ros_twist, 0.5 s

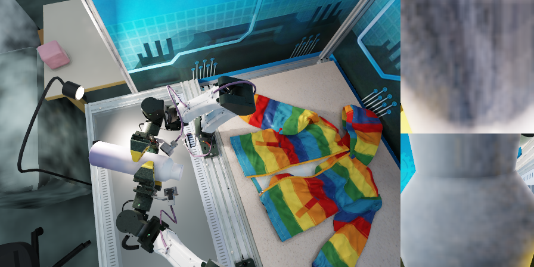R -228 170 215, 48 88 -1, 1 -2 -100, 93. L -268 204 216, -49 -87 0, 0 0 100, 84. Camera -119 -15 922, 10 35 -93, 96 -27 0

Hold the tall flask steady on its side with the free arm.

right_twist: {linear: {x: 0.000, y: 0.001, z: -0.001}, angular: {x: 0.00, y: 0.00, z: 0.00}}
right_gripper: {position: 0.093}
left_twist: {linear: {x: 0.000, y: 0.000, z: 0.000}, angular: {x: 0.00, y: 0.00, z: 0.00}}
left_gripper: {position: 0.042}
